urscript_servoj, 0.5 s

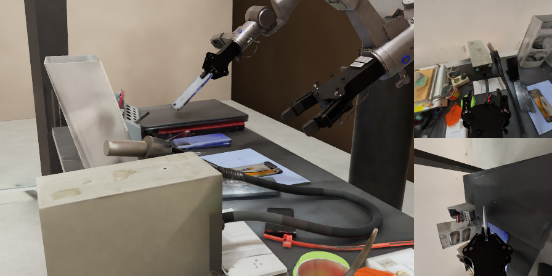R joints -56 38 23 -100 128 12 -8, 266 -463 162, 75 5 -66, -66 -2 -75, 6. L joints 36 14 3 -120 -8 28 1, 365 236 213, 81 -10 -57, -14 -99 -2, 70. Camera 709 778 384, -33 -90 -30, -94 34 0
servoj([-0.9786, 0.6693, 0.4079, -1.7539, 2.2426, 0.2082, -0.1401]) # right
rq_move(234) # right
servoj([0.6307, 0.2426, 0.0516, -2.0937, -0.1407, 0.4900, 0.0255]) # left
rq_move(0) # left

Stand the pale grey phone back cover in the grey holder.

servoj([-0.8083, 0.6877, 0.3628, -1.9287, 2.2880, 0.0135, -0.5136]) # right
rq_move(255) # right
